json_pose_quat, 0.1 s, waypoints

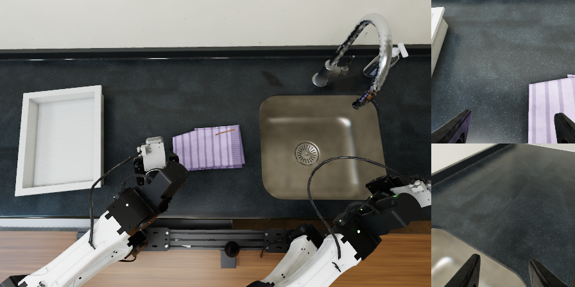R 163 -493 224, 52 -78 -35, -83 -55 -1, 33. L 244 166 189, 75 18 -63, 10 -98 -17, 67. Camera 93 -20 915, 24 3 -97, 1 -100 -3
{"right": {"position": [0.163, -0.493, 0.224], "rotation": [0.267, 0.724, -0.391, 0.501], "gripper": 0.033}, "left": {"position": [0.244, 0.166, 0.189], "rotation": [0.096, -0.903, -0.009, -0.418], "gripper": 0.067}}

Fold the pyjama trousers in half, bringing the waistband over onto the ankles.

{"right": {"position": [0.162, -0.493, 0.223], "rotation": [0.267, 0.728, -0.386, 0.500], "gripper": 0.034}, "left": {"position": [0.240, 0.205, 0.189], "rotation": [0.053, -0.910, 0.011, -0.410], "gripper": 0.068}}
